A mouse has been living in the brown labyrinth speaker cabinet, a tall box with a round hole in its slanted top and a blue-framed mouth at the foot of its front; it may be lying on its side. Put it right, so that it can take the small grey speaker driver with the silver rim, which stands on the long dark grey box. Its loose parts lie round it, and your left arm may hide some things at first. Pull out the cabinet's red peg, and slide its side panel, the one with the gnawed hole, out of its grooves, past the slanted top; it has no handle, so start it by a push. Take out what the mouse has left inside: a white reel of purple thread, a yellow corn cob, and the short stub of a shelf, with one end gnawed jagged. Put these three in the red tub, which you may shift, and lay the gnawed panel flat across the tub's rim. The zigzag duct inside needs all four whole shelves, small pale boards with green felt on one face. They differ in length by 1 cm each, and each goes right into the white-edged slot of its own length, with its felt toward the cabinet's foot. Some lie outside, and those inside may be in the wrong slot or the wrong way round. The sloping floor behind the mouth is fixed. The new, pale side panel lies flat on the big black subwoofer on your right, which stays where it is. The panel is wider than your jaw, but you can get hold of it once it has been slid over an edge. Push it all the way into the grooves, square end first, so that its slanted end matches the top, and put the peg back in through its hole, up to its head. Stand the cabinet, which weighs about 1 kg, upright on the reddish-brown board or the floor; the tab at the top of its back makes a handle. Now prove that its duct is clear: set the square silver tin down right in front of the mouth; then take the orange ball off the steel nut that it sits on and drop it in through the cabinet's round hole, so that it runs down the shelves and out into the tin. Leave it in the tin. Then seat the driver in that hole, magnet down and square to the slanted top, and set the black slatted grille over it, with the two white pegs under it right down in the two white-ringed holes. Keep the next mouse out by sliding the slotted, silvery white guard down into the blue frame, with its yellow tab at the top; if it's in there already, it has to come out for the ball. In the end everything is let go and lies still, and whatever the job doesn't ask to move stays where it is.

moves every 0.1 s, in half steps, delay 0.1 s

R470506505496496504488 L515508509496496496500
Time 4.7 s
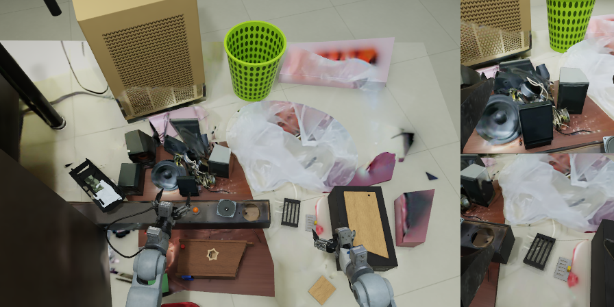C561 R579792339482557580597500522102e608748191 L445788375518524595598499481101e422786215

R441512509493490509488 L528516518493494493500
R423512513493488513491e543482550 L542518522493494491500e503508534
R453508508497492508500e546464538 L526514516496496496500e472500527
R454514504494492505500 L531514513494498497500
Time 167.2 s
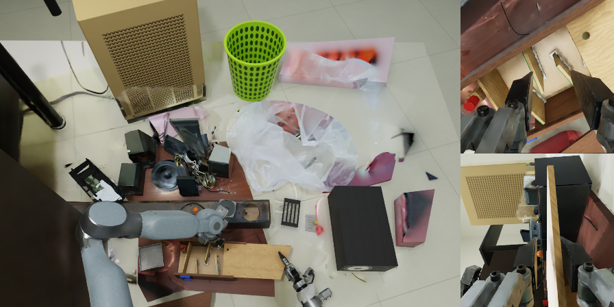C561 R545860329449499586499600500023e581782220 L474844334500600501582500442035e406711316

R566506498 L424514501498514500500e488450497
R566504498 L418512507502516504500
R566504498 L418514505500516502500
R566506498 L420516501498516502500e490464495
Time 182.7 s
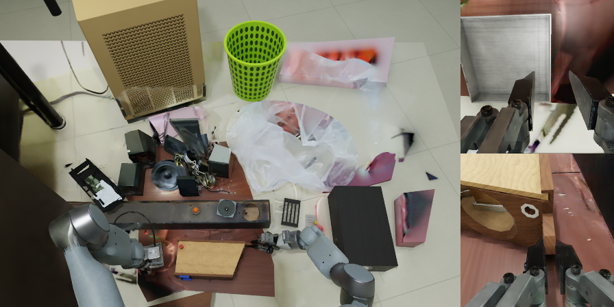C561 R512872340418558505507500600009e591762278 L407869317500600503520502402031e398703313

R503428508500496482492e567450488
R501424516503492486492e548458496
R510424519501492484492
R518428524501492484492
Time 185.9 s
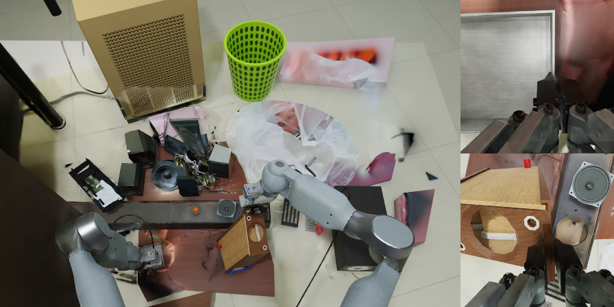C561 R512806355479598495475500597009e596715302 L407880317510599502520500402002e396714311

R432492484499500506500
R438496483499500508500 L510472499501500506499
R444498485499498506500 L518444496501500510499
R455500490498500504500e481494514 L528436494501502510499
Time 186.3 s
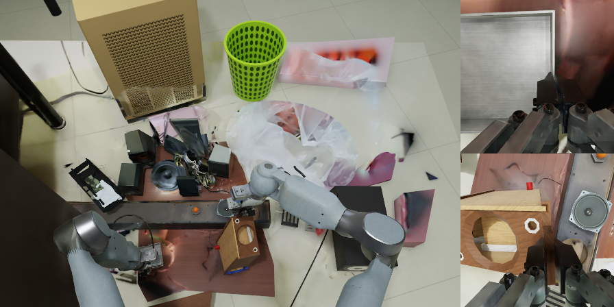C561 R501805352475597494474500597009e592716305 L408875318506600503521501402002e396710311

R447500489499500506500e477494516 L543450482498502504499
R447502489499500506500 L558460473498500498499
R447504487 L566464470
R453504488 L570464472500500496499
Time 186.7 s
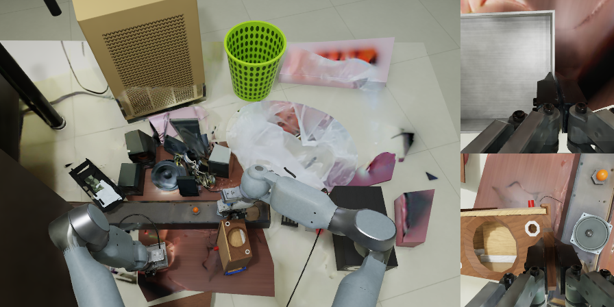C561 R490806349471595493474500597009e588717308 L416866314504600503521502402002e398702313

R461502491 L572464472
R467500493 L568464470499500494499
R480498498e489484509 L544478480
R490496501500500502531e495478507 L542478480
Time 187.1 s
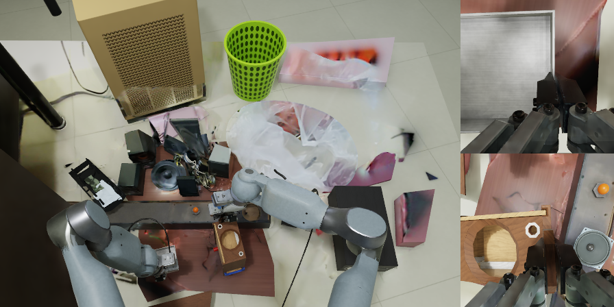C561 R484806347470595492474500597009e584718309 L428860309507600502521501402002e399697313

R500496504500500500531 L550472479
R500496502500500500524 L572464474499500494499
R500496500500500500508 L570464472499500494499
R498496500 L566464470
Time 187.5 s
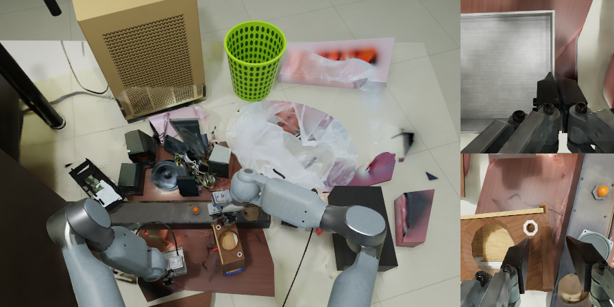C561 R484806348471595493474499597039e584715310 L438854305508600503523501403002e400695314

R498496500e496472504 L570464470500502496499
R506472501e504456504 L547478482
R514454505 L517492492
R513448507
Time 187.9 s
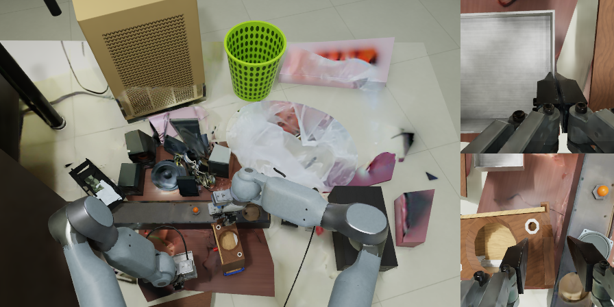C561 R486803348471595493474499597040e584711310 L447850301510599503522500403002e402693314

R504468502
R502472502
R504474500e502460500
R504470504e502454500
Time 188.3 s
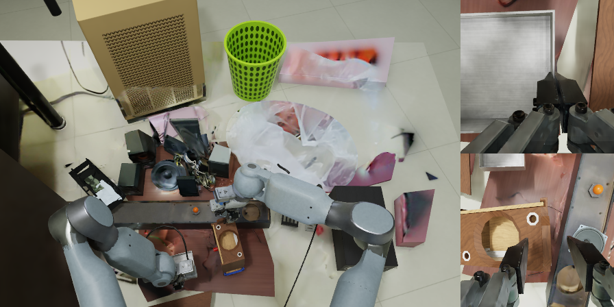C561 R487797348470595492475500597040e586707310 L447850301510599503522500402002e402693314

R507476505
R504482500
R504482498
R504480500e500466498
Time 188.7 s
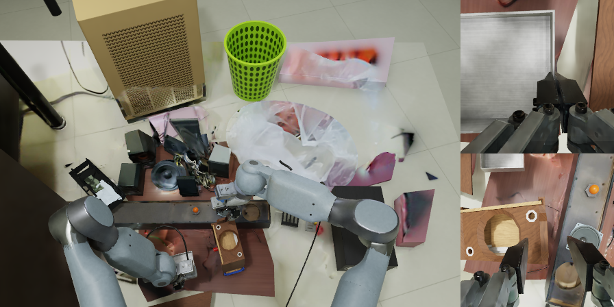C561 R489794349471595493474499597040e586701310 L447850301510599503522500402002e402693314

R502480500e498460500
R502486504
R498494498
R496496496
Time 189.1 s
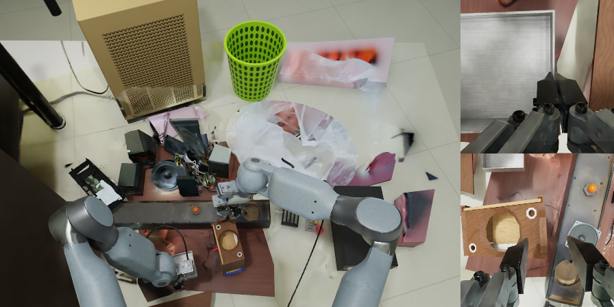C561 R489792350471595493475499597040e587697309 L447850301510599503522500402002e402694315

R496496496
R496496498
R496496498
R498496498
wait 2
R524512504500504498494 L516502476
R551526508500506496494 L532506453
R569536510502508496500 L548508431
R546528502500506496500 L538504448
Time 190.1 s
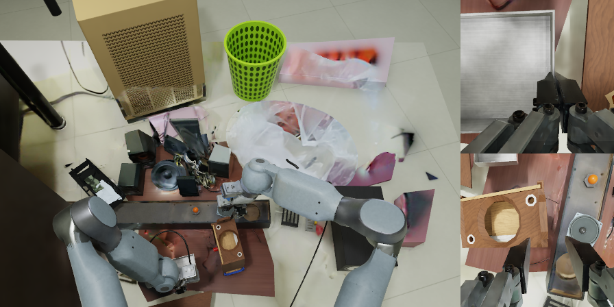C561 R497795351472596495478499597034e590697308 L451851295509600503522501403002e404697316

R546530500500506496500e515488489 L536504451498498498499
R555532505502506496500e517486488 L540506448
R573536510501508494500 L548506431
R549524506500506496500 L536504449
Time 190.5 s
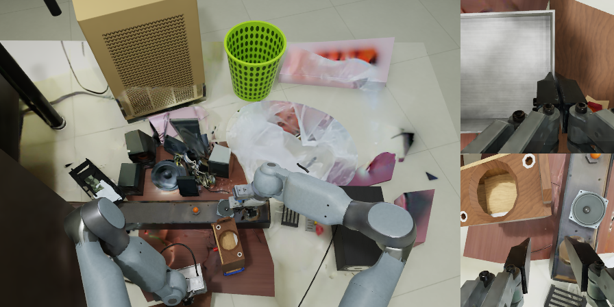C561 R508802352475597496482499598034e594696305 L458852285509600504523501403002e408705317

R547526506500506496500 L540504454
R555532507501506494500 L548506458
R569540510501508494500e519498486 L561506446
R547528506500506496500e509492491 L543506460
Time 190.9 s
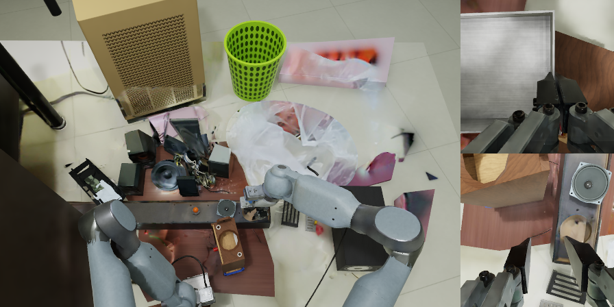C561 R518808353477597498486499599034e598697302 L466853277509600503523501403002e413712319

R551528508500506496500 L550504479
R555530511502508496500 L562506496
R569540512501510494500 L581506505
R549532504500506496500 L557504505
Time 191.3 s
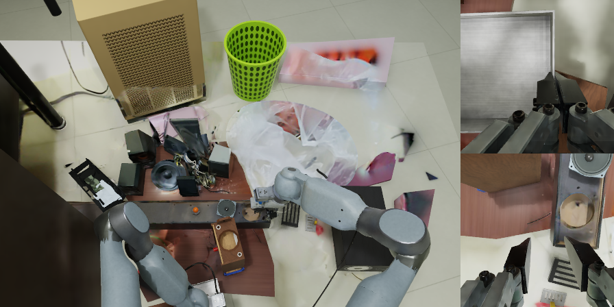C561 R528813355480598500491498600034e601697300 L477854274509600502523500403002e420719320

R547532504502506496500 L555506509e514530497
R553540507501506494500 L561510513e518534494
R565550504501508492500e507508493 L578510517
R547536504500506496500 L557506513
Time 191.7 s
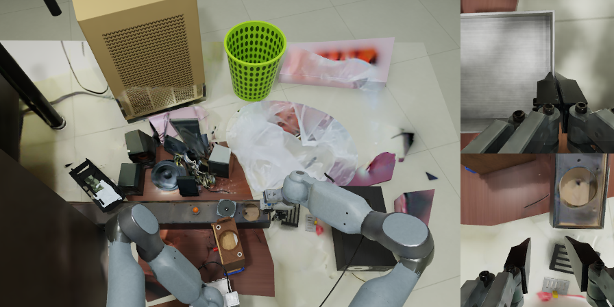C561 R538821357484599502495497600034e603700298 L488856276509600502523500403002e426724320

R544536502500506496500 L548520516
R549542506501506494500 L548536516500496500499
R560554501501506492500 L558542519e529550487
R544540500501506494500 L541530514e513542487
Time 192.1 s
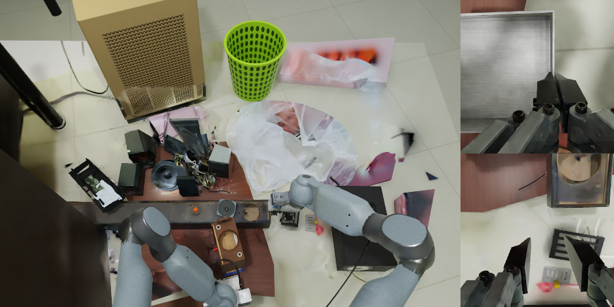C561 R547828357488599503498496600034e604702297 L498862279509600503524500403002e432730319

R542540502502506496500 L533536513
R547546506501506494500 L531546513500496500499
R561556505501508492500 L532556517
R544540502499504494500 L521540512
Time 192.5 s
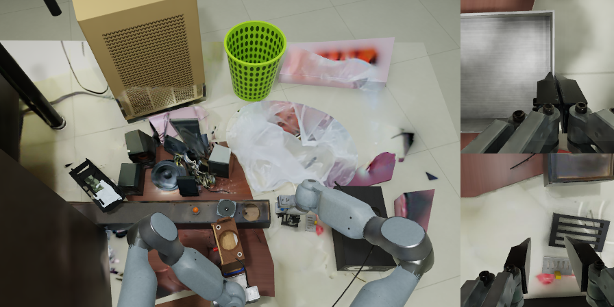C561 R556837358492600506502495600034e605706297 L504870281509600502525500403002e436737317

R542540502500504496500 L509532513e495532486
R549546510502506496500 L501534510e489530485
R559556507501506494500 L497538510
R543540504 L497528510
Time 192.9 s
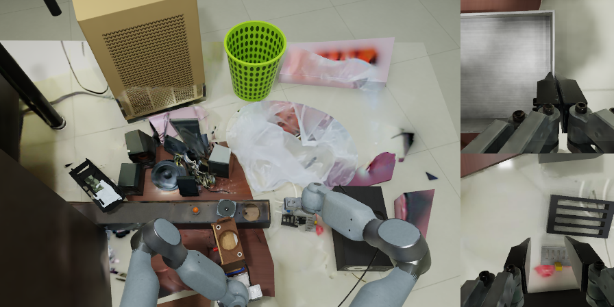C561 R565845360495600507505494600034e604710297 L505876283510600503525500403002e437742315

R541540506500504498500 L497518508
R545546512502504498500 L500514504
R557554511502506496500 L501514506e491514493
R541538506 L500510504e489514491
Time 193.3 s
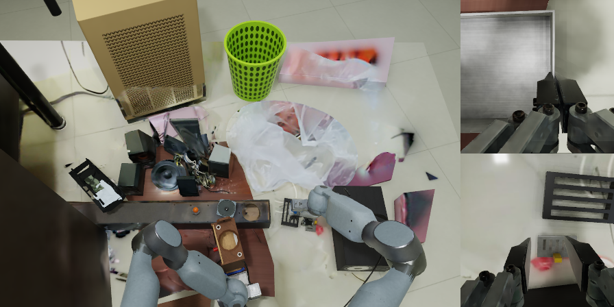C561 R574853362496600508508493599034e603715297 L504880285509600503525501403002e437744314

R543538508500504496500 L500506502
R547546514502504496500
R557554511502506496500
R543540506500506496500
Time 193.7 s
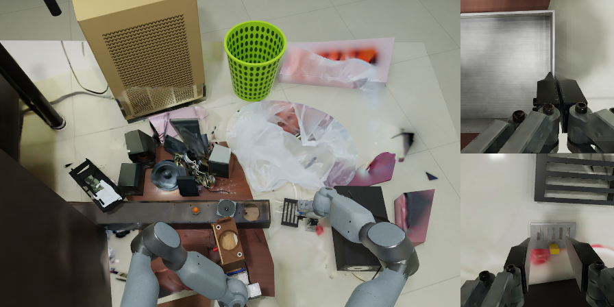C561 R582861364499600509510492599034e601721298 L505880285509600503525500403002e436745313

R543538508500506496500 L498500502502500500524
R545544514 L498500502502500500524
R559554511502506496500 L498500500500500500519
R545538508502506496500 L500500496500500498506
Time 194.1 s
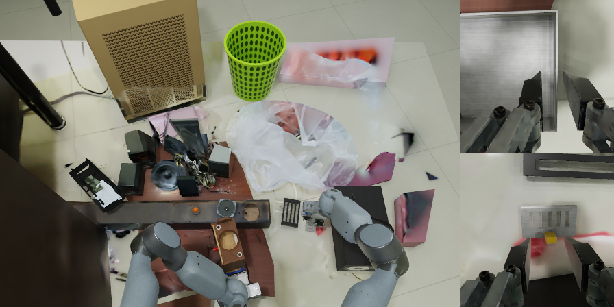C561 R591870366501600509513491599034e598727298 L504880285509599504525501403024e436745313

R518518502
R502504504 L498500496
L498500496
hold
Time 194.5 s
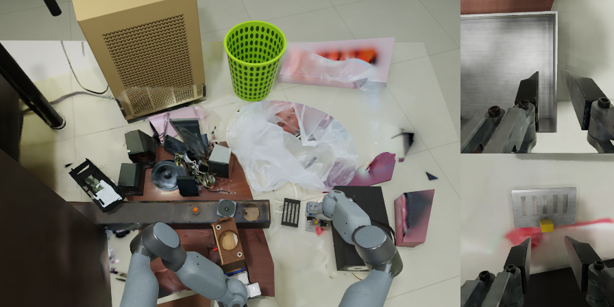C561 R594872367502600509514490599034e596730298 L505880285510599504525501403024e435744313

R496502498 L490472499500498500519
R496502498 L482444500500496500519
L482426502500496500514
L494450501
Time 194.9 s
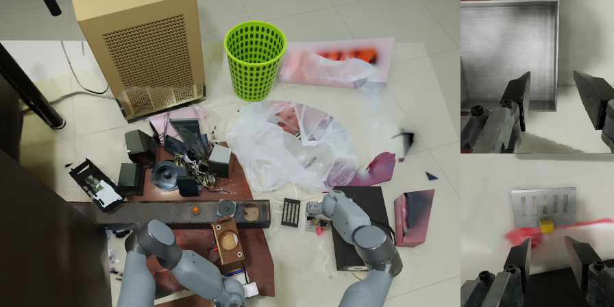C561 R594872367502600509514490599034e596730298 L501872285509599504528502404042e430741314

L476466504500496498500
L449470511502490498500
L431466518504488498500e445450509
L456476506502494498500e473460510
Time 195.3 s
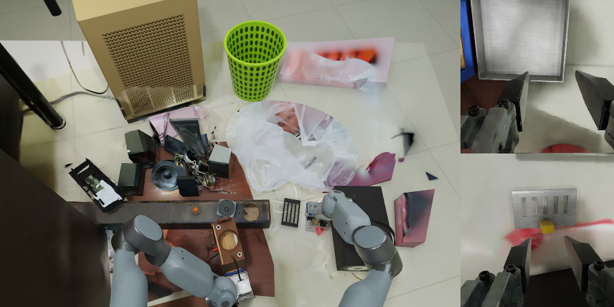C561 R594872366502600509514491599034e596731298 L493866288511599506533502406043e422735316

L455476508502494500500
L445470511502490500500
L431468516502486500500
L457476510502492498500
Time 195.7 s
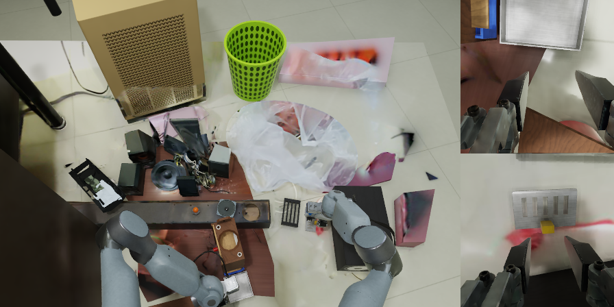C561 R594872366502600509514491599034e596731298 L482860290511599508539503408043e414727316

L457478516502492498500e470458499
L452474524502488498500e462450497
L435470536504486500500
L458480522502492500500
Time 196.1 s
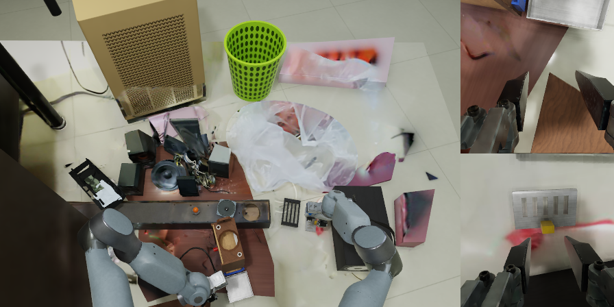C561 R594872366502600509514491599034e596731298 L473856295512599511546505412043e405719314

L466482529500490500500
L466480545500486500500
L453478560502480502500
L468486541500488502500
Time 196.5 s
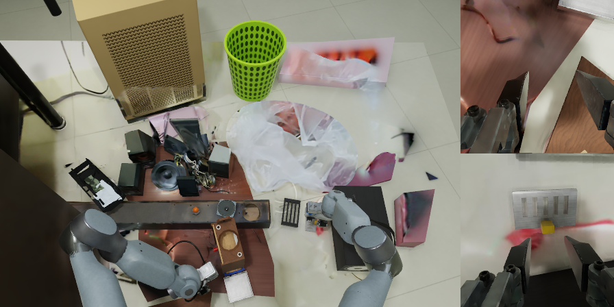C561 R594872366502600509514491599034e596731298 L465852302511599512555505416043e397713312

L476488546500488502500
L475488560500484502500
L473486581502482502500
L483490560502488502500
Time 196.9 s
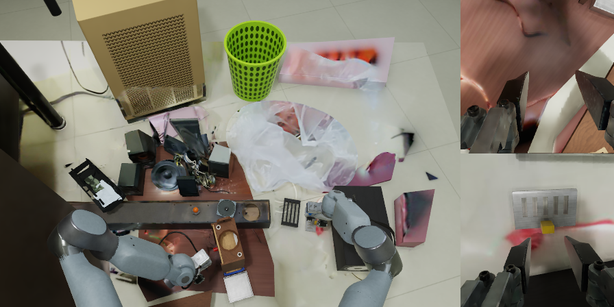C561 R594872366502600509514491599034e596731298 L460850312508599512562505422043e394708310

L487490557502488502500e509476505
L486490564500486502500e511474509
L479488584502484502500
L483494558500488502500
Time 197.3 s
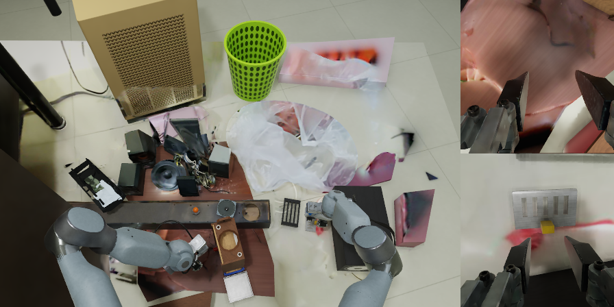C561 R594872366502600509514491599034e596731298 L457848323506599513569506428043e394705310

L489492559502488502500
L490492565500486502500e521480512
L489488583502484502500e527476516
L490492563502490502500
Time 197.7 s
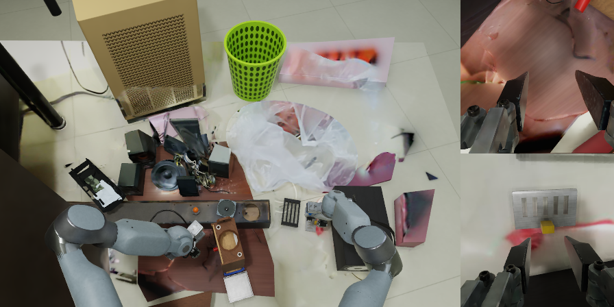C561 R594872366502600509514491599034e596731298 L455847335503599513576506435043e395702311

L489496559502492500500
L496496565500492496500
L495492583502490496500e527484514
L497492560502494498500e531480515
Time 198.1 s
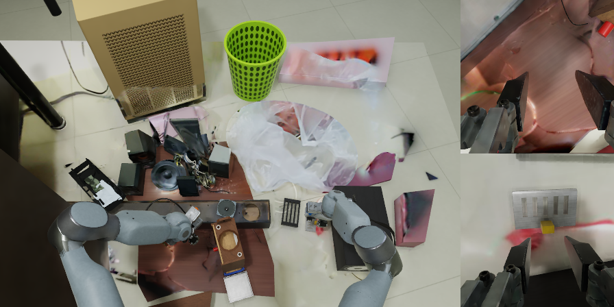C561 R594872366502600509514491599034e596731298 L453846346505599513580504440043e398700313

L498494562502496498500
L498496566500494496500
L499494578502492496500
L503494560502494498500e533492515
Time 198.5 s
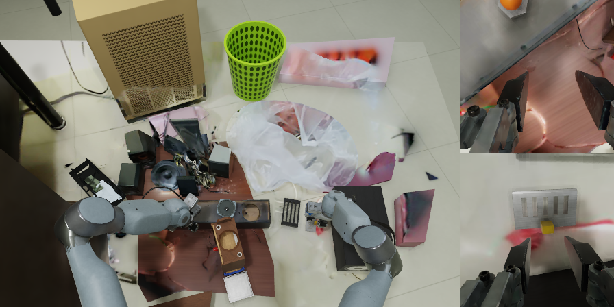C561 R594872366502600509514491599034e596731298 L453845359507599514582503443043e403699315

L504498548502496498500e538490517
L500498544502498498500
L496496545
L499498534500496500500
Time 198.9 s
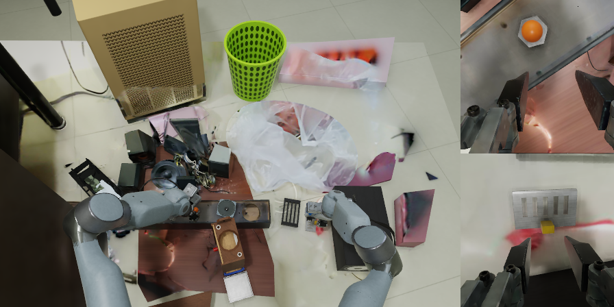C561 R594872366502600509514491599034e596731298 L453845367508599515583501445043e408698318

L504498528e527494510
L506498522500498498500e529490509
L502496522
L496498520502498500500
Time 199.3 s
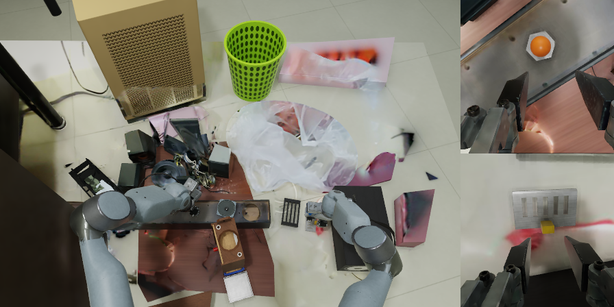C561 R594872366502600509514491599034e596731298 L453845371508599514584501446043e412698319

L502498518
L503500516500498498500e523496506
L505498512e525492508
L499498510
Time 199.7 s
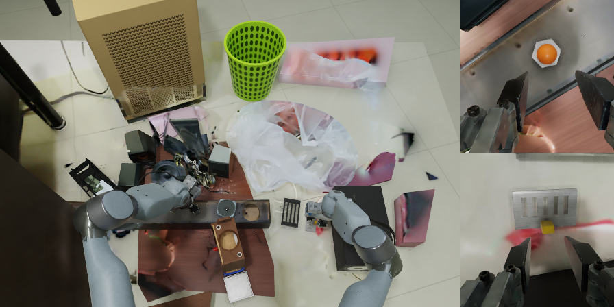C561 R594872366502600509514491599034e596731298 L454845374509599514585500447043e414698319

L499498506
L504498504
L504498502
L504498502
L504498502
L504498502
L504498502
hold
